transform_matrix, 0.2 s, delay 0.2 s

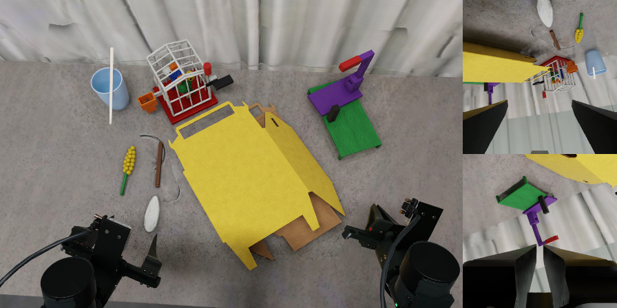R 304 -254 213, 87 1 -50, 18 93 33, 7. L 260 191 217, 80 -21 -57, 35 93 15, 84. Camera 138 -3 873, 39 2 -92, 2 -100 -2
right matrix: -0.470 0.176 0.865 0.304 0.372 0.928 0.014 -0.254 -0.800 0.329 -0.501 0.213; gripper: 0.007
left matrix: -0.493 0.350 0.797 0.260 0.314 0.925 -0.213 0.191 -0.812 0.145 -0.566 0.217; gripper: 0.084

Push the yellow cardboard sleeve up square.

right matrix: -0.604 0.304 0.737 0.339 0.548 0.830 0.107 -0.250 -0.579 0.468 -0.668 0.173; gripper: 0.000
left matrix: -0.590 0.531 0.609 0.272 0.514 0.828 -0.224 0.159 -0.623 0.180 -0.761 0.179
